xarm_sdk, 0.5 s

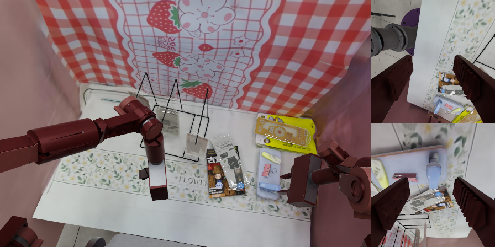R 355 -361 126, 5 29 -96, -99 17 0, 50. L 263 61 283, -19 -1 -98, 95 26 -19, 50. Camera 85 -44 1146, 41 6 -91, 14 -99 0
right.set_servo_cartesian([354.7, -360.7, 126.1, 179.8, 16.9, -99.8])
right.set_gripper_position(461)
left.set_servo_cartesian([262.9, 61.1, 283.3, -169.3, -2.0, 104.9])
left.set_gripper_position(460)

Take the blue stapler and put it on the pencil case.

right.set_servo_cartesian([368.0, -311.0, 244.2, 180.2, 17.5, -99.2])
right.set_gripper_position(466)
left.set_servo_cartesian([262.9, 61.1, 283.3, -169.3, -2.1, 104.8])
left.set_gripper_position(461)
